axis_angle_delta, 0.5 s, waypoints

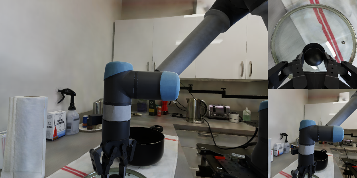R 515 196 85, 0 0 -100, -59 -81 0, 43. Camera 401 528 320, 21 -98 0, -98 -21 4

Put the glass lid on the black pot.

position: -3.2 2.5 12.7; rotation: 0.28 -0.44 0.85 5.8; gripper: 0.2
